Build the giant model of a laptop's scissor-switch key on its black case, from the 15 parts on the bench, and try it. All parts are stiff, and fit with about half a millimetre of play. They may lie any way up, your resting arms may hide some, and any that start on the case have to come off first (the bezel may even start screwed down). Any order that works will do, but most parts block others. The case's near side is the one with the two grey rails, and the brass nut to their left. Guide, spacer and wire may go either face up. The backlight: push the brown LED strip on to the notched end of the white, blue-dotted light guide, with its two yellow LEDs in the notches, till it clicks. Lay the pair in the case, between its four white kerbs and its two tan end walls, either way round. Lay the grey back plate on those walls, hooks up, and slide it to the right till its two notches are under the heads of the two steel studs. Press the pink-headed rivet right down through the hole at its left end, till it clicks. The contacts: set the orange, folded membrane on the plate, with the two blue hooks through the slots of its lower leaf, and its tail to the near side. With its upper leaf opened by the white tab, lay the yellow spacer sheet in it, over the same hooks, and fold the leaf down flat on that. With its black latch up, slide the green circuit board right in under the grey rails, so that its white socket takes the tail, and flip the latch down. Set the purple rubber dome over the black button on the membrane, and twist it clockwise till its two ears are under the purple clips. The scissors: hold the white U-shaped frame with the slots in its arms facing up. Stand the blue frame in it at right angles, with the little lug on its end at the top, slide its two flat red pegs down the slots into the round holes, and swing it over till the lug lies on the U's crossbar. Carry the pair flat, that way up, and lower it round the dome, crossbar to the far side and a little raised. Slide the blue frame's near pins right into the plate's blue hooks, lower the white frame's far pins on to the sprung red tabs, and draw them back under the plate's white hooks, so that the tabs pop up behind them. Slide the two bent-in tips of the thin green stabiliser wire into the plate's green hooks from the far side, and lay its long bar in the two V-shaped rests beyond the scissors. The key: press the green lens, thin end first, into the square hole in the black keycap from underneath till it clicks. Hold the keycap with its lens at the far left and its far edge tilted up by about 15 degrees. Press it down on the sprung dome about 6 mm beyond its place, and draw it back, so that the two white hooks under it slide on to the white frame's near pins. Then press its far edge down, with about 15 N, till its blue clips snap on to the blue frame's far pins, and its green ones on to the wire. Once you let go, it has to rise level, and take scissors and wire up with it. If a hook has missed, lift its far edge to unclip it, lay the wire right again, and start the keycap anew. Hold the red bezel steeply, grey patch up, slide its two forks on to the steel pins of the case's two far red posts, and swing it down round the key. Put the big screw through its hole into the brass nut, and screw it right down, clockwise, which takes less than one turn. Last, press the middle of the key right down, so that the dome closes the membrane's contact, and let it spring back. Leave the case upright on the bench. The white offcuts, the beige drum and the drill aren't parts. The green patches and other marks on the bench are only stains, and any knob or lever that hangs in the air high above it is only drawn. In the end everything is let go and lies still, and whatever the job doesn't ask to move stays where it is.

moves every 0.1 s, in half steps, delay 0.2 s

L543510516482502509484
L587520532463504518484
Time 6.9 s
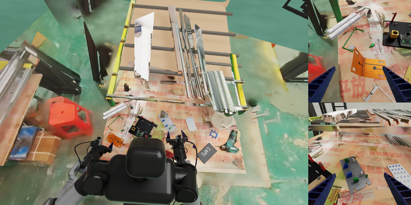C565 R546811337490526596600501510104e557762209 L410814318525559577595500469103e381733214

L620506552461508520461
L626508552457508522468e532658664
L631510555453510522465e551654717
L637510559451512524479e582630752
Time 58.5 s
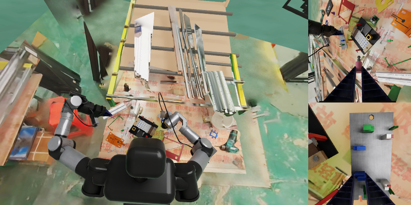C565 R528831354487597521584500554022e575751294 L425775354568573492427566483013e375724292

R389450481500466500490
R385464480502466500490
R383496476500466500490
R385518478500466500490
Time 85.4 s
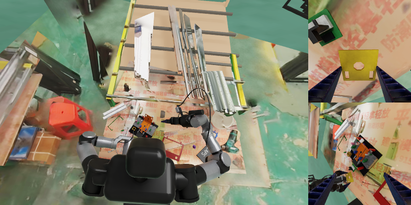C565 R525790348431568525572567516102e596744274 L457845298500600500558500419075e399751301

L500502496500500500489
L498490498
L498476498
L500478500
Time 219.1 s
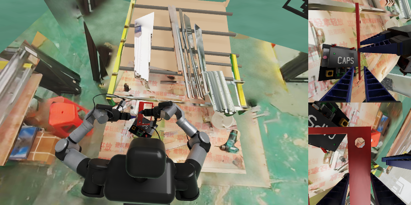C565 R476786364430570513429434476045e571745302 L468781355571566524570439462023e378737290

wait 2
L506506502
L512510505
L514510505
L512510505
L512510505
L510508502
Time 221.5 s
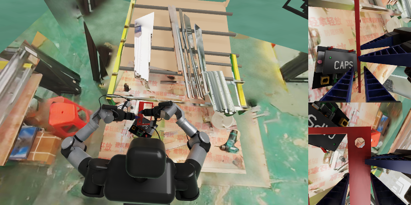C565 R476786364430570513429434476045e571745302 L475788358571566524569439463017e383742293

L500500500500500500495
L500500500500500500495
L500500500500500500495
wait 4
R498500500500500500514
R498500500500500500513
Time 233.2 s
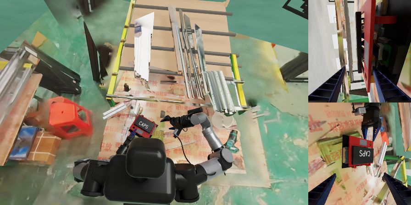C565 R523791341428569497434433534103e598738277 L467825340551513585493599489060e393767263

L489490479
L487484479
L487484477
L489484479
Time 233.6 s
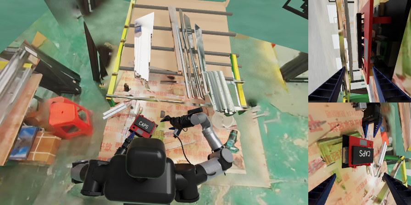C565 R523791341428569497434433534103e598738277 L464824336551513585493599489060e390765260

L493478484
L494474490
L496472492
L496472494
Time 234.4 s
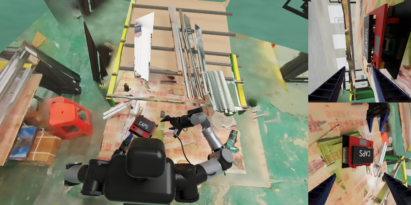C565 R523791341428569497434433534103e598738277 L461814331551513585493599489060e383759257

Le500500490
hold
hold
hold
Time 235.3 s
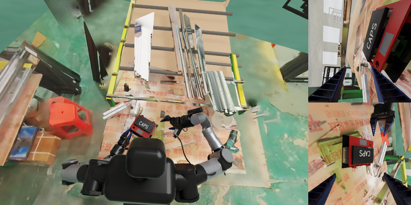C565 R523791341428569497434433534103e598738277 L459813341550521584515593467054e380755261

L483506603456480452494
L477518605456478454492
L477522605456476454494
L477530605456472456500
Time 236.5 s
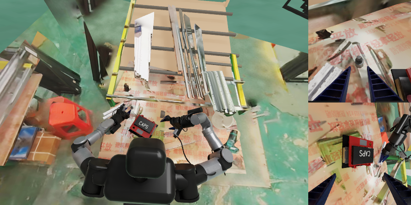C565 R523791341428569497434433534103e598738277 L448829392544550575586500450037e392753293

hold
L502510506
L505520512500502500500
L509522514
L503524516500502500500
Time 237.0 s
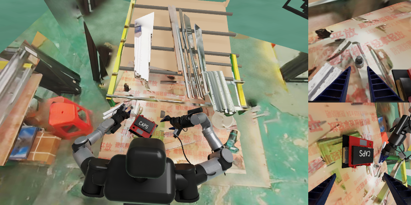C565 R523791341428569497434433534103e598738277 L449830393544550575586500449037e394754293

L505524516
L501524516
L502514510
L502510510500502500500
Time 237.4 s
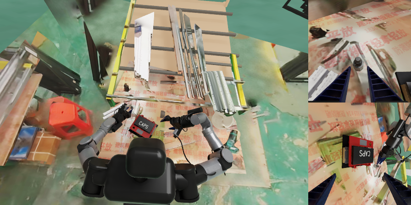C565 R523791341428569497434433534103e598738277 L451835396545550574585500448037e401758294

L505514512
L505516514
L503514512
L500510510
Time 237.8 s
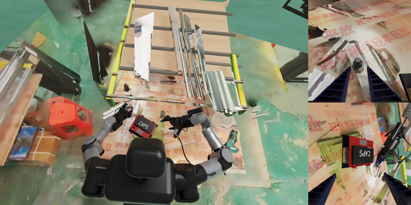C565 R523791341428569497434433534103e598738277 L452839398546550573585500447037e408761296

L500506506
L500502504
L502500502500500502476
L502498502500500502476
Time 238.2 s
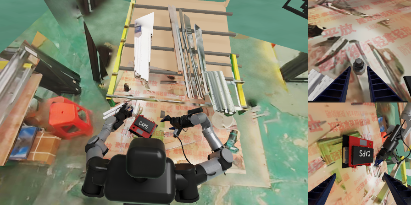C565 R523791341428569497434433534103e598738277 L452841400546550574585500447037e412762297

L502498500502502500487
L502498500502502500488
L500502500500500500488
hold
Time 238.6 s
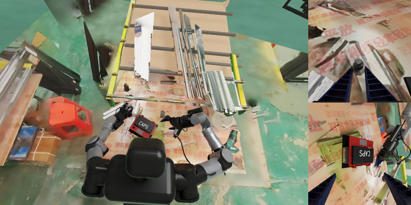C565 R523791341428569497434433534103e598738277 L452840400546550574585500447026e412762297

L502488500
L502474500
L502478498
L506478496
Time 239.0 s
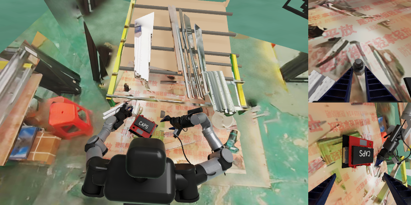C565 R523791341428569497434433534103e598738277 L452839400545550574585500448026e411761297

L504472498
L504476500
L508490498
L506498498
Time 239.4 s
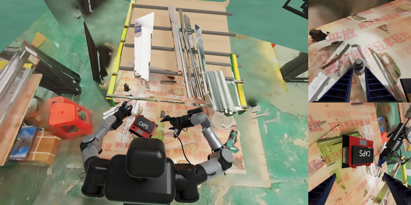C565 R523791341428569497434433534103e598738277 L452834400546550574585501447026e404758297

hold
hold
R492502508524484497488 L539470474487498477490
R481502515548468492488 L577444448476496455490
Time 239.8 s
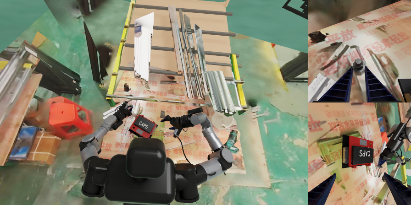C565 R523791341428569497434433534103e598738277 L452834400546550574585501447026e403756297

R473502517555464491469 L600438431472502449490
R473502517555462491474 L600444425469502446490
R475502515555462489474 L592446428469500444490
R475502515553462487486 L590446430469498444490
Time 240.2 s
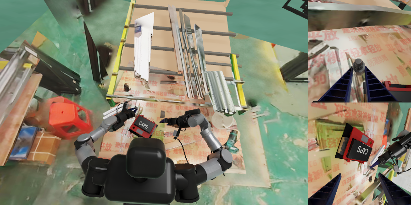C565 R520791344432573506427432495074e598740277 L467823390559546567581465453026e396752297

R473502515551460484481 L581446434467498444490
R473502517551460482486 L579444434467500442490
R473502517551460480493 L569448439467500444490
R473502515549458478500 L563450443467500444490
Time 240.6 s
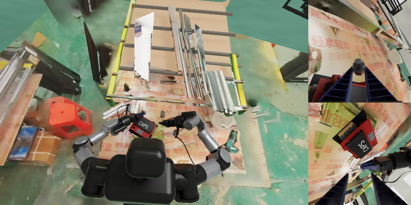C565 R515792349438577518429456444043e596742277 L487811374576531557554421470026e394756291

R473500515547458476500 L555454449467500444490
R473500517547458474500 L548460450465500444490
R482500507527476487500 L536474456467500444490
R490500500506494498500 L530484459467502444490
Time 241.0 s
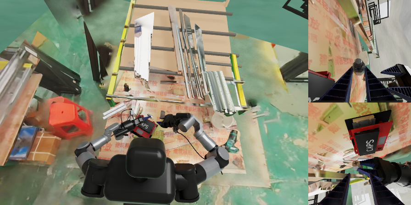C565 R510792352445579527444489418042e595742279 L498802363585513551521403490026e397761286

L513498479479500469490e520514495
L500502496496498494490e502498506
hold
hold
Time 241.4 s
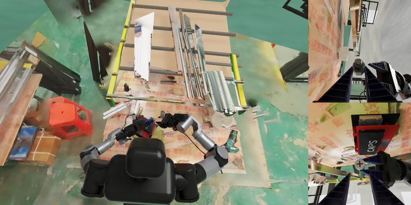C565 R509792353445578530449497414042e594742281 L503799357586497550491401508026e403767282

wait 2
R492512504
R484522507502498498500
R484524509
R488518509502500500500
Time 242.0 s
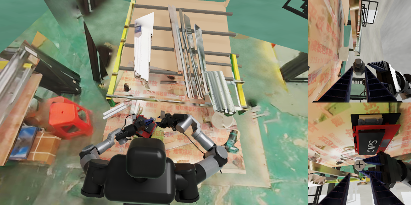C565 R507794353445578530450498414042e593743281 L503799357587497550492401508026e402766282

R494514506
R496512504502500500500
R496512504
R494514504
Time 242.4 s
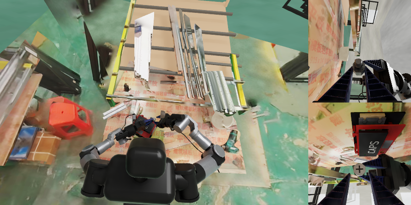C565 R505797355446578531450499413042e591746282 L503799357587497550492401508026e402766282

R492514504
R496508504
R498504504
R500504504
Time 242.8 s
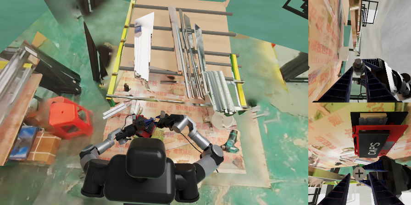C565 R503799355446578531450499413042e589747283 L503799357587497550492401508026e402766282

R500502502500500498471
R500500502500500498471
R500500500500498500483
R500500500500498500488
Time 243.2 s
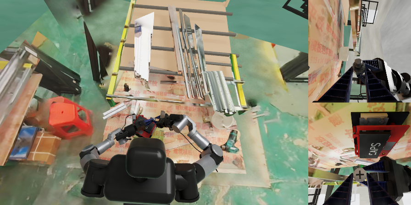C565 R503800356446578531450500413028e589747283 L503799357587497550492401508026e402766282

R500500500500500500488
R500500500500500500488
hold
hold
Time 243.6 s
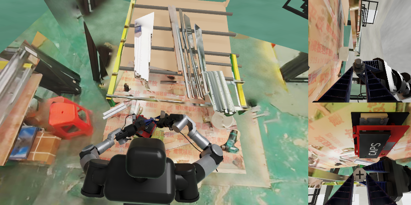C565 R503800356446578530451500413026e589747283 L503799357586497550492401508026e402766282

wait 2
L500500500500500500514
L500500500500500500511
L500500500498500500507
hold
L492502498
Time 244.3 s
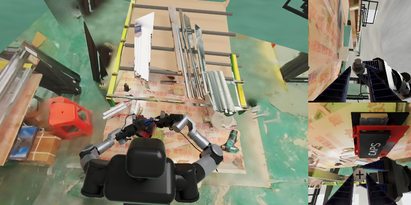C565 R503800356446578530451500413026e589747283 L503799357587497550491401508036e402766282

L484504493
L482504491
L484502493
L486502495
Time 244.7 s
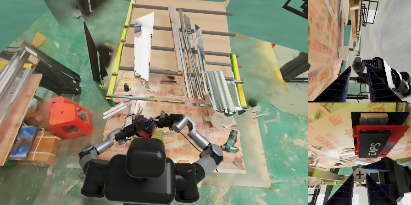C565 R503800356446578530451500413026e589747283 L502799356587497550492401508036e401766282

L486502495
L488502495
L488500497
L488500497
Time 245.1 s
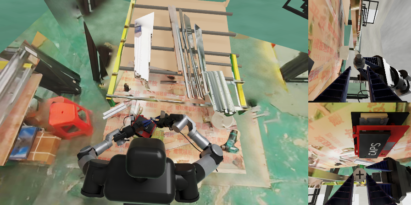C565 R503800356446578530451500413026e589747283 L500799354587497550492401509036e399766280

L488502497
L490502496
L490502498
L488500497
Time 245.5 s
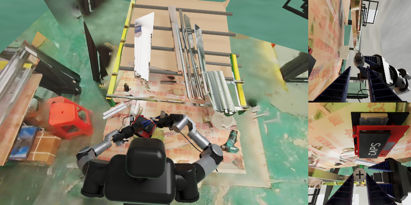C565 R503800356446578530451500413026e589747283 L498799353587497550492401508036e398765280

L488500497
L488502495
L488502495
L488502497
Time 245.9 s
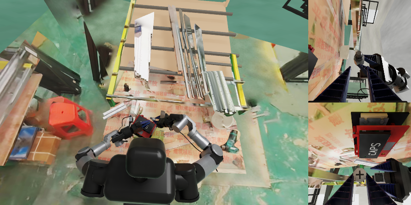C565 R503800356446578530451500413026e589747283 L496799352587497550492401508036e397765279

L492500500
L494500500
L496500502
L496502502
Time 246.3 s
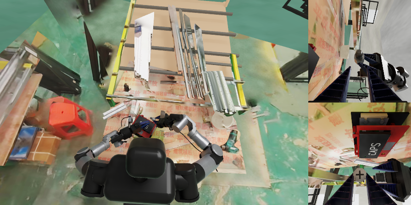C565 R503800356446578530451500413026e589747283 L495799352587497550492401508036e396765278

hold
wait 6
R478508497515480489490 L448496501503504514514
R456516494529458477490 L396490503505506526514
R444516489533450476490 L374486504504506532532
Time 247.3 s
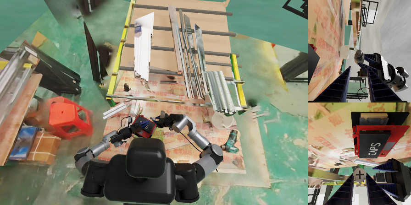C565 R502801356447579531456506410026e588747285 L491799352587500549495400508041e391760278

R448518491535452476490 L382482496505508530526
R450516492535452474490 L382486498505510530530
R450514490533450474490 L382488498505510530518
R452512492533450474490 L380488500505510530523
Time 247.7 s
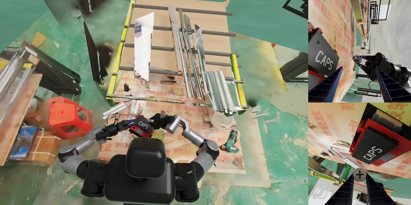C565 R493804354450580533489531406026e583748290 L467797352587516546516401505076e377744278

R456514492535452476490 L378488500503512530515
R458512492535452476490 L376488502503512530508
R458510490535452474490 L374490504505512530500
R460508492535450474490 L374490504505514530500
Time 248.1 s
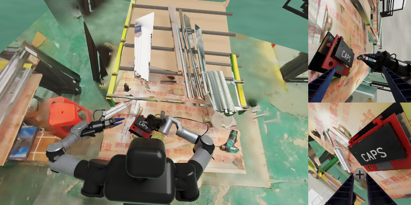C565 R483807353453581536529553420026e577746296 L441794352585534539537407500102e369727279

R462508490533450474490 L372490506503512530500
R464508494535452474490 L426494506501506518500
R464506492535452474490 L478500505
R468506492535452474490 L504502498
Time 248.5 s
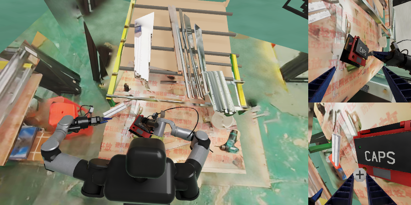C565 R475809351455580540564560453026e571744302 L416792353580550533554416494103e367717280

R470506495535452474490
R470506495535452474490
R470504495537452474490
R472502495537452474490
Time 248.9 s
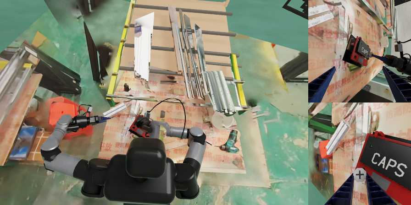C565 R469810350455577545585553495026e565741307 L415791353580551533555417494103e367717280

R474502495535452474490
R474500495535452472490
R476500497537452472490
R478508497535454474490
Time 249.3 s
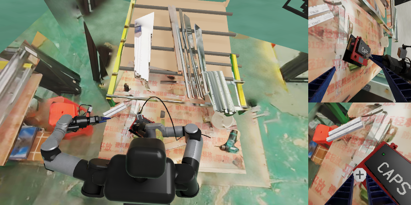C565 R463810349453574548587531538026e559737311 L415792353580551532555417494103e367717280

R480516497533458476490
R488538499521474485490
R496560500508490494490
R504544500
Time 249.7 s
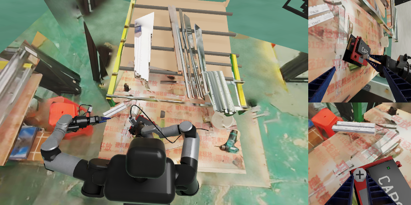C565 R459813348450570551574504568026e553734314 L415792353580551532555417494103e367717281

R502514498
hold
hold
R498504500
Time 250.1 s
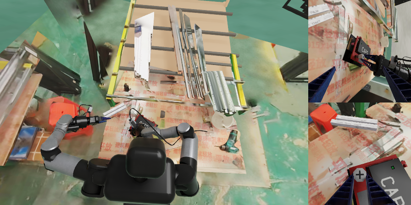C565 R459820348450570551572501569026e551738313 L415792353580551532555417494103e367717281

R498508500
R500514498500502498490
R500516498
R500510500
R504504504
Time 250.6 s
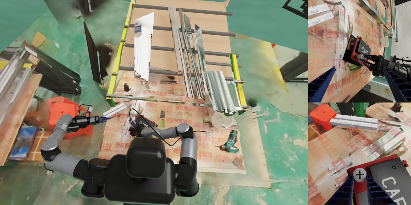C565 R458822348450570551572501569026e550739312 L415792353580551532555417494103e367717281

R502500504
R504500504
R504500504
hold
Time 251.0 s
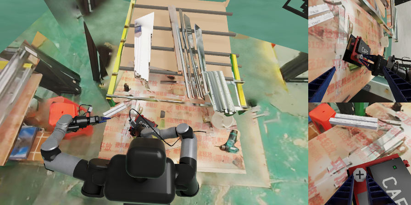C565 R459822348450570551572501569026e550739312 L415792353580551532555417494103e367717281

R500502500
R498502496
R498502496
hold
hold
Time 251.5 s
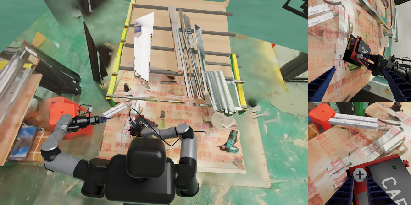C565 R459822348451570552573500569026e550739312 L415792353580551532555417494103e367717281

hold
R502502498498500500508
R502502498
R502502500
R500506500
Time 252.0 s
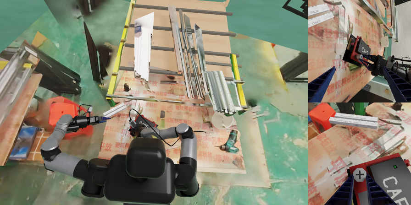C565 R459823348451570551573501569026e550739312 L415792353580551532555417494103e367717281

R500508500
R500508500
R500506500
R500508500
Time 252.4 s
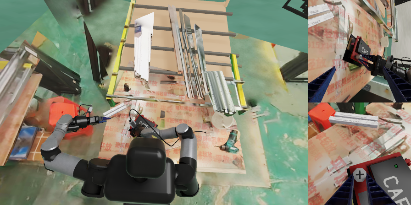C565 R459824348451571551573501569026e550740312 L415792353580551532555417494103e367717281

R500506500
hold
R500500500500500500514
R500500500500500500512
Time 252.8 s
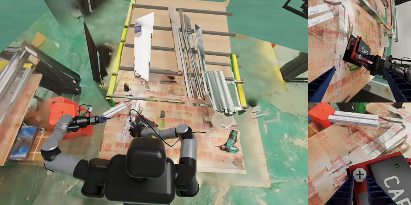C565 R459825348451571551573501569026e549740312 L415792353580551532555417494103e367717281

R500500500500500500507
hold
R508482492
R515464485
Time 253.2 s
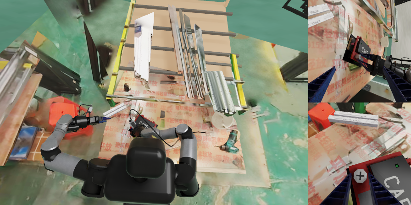C565 R459825348451571551573501569037e550740312 L415792353580551532555417494103e367717281

R521438477
R525420471
R513446481
R500482492
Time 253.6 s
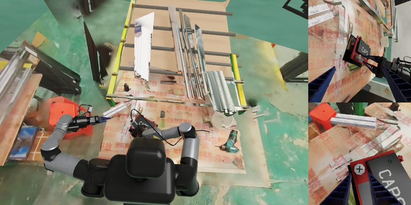C565 R463816344451571551573501568037e554736313 L415792353580551532555417494103e367717281

hold
hold
hold
R541502480506500504513 L522474461497502516490
R578504460512502509513 L544448422494504532490
